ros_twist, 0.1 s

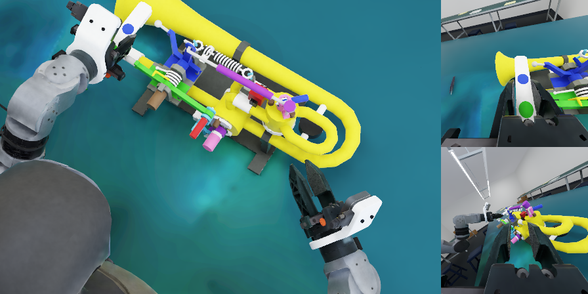R 289 -178 185, 68 71 15, 68 -55 -50, 26. L 401 160 169, 89 -8 -46, -17 -98 -14, 24. Camera 6 -175 949, 33 14 -93, 40 -92 0

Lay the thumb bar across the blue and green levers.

right_twist: {linear: {x: 0.000, y: 0.000, z: 0.000}, angular: {x: 0.00, y: 0.00, z: 0.00}}
right_gripper: {position: 0.026}
left_twist: {linear: {x: 0.000, y: 0.000, z: 0.000}, angular: {x: 0.00, y: 0.00, z: 0.00}}
left_gripper: {position: 0.006}
